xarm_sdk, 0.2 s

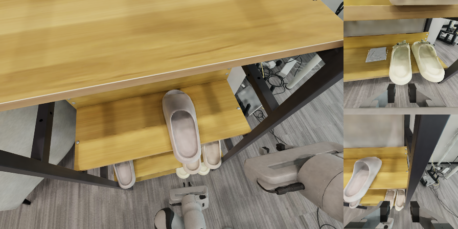R 341 -245 817, 64 0 -77, -1 -100 0, 31. L 344 -73 219, 73 -9 -68, -12 -99 0, 20. Camera 290 12 1216, 44 -9 -89, -22 -98 -1
right.set_servo_cartesian([341.0, -245.2, 817.4, 180.0, -40.1, -0.4])
right.set_gripper_position(337)
left.set_servo_cartesian([343.8, -73.1, 219.1, 179.9, -47.0, -6.7])
left.set_gripper_position(223)

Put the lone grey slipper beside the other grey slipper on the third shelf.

right.set_servo_cartesian([340.9, -245.2, 817.4, 179.9, -40.0, -0.3])
right.set_gripper_position(345)
left.set_servo_cartesian([316.9, -36.6, 252.9, 180.1, -41.7, -5.2])
left.set_gripper_position(239)
